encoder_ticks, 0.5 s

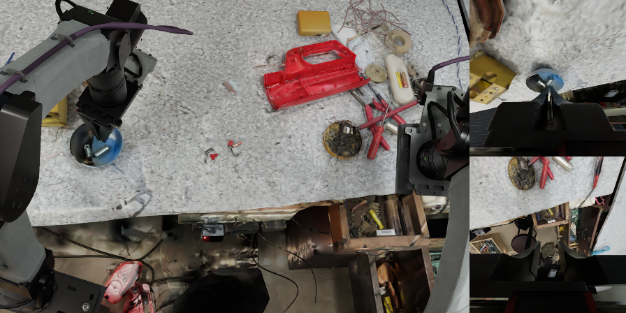R joints -8 89 84 -65 1 -22, 314 -292 178, 35 -7 -94, 22 -96 15, 39. L joints -3 104 73 -60 0 6, 282 220 51, -3 0 -100, -15 -99 0, 5. Camera -2 -3 843, 37 -1 -93, 28 -95 13
1954,3060,3008,1312,2058,1793,39,2016,3232,2876,1361,2050,2112,5

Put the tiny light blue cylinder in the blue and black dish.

1954,3060,3008,1312,2058,1793,40,2018,3240,2852,1409,2044,2146,2
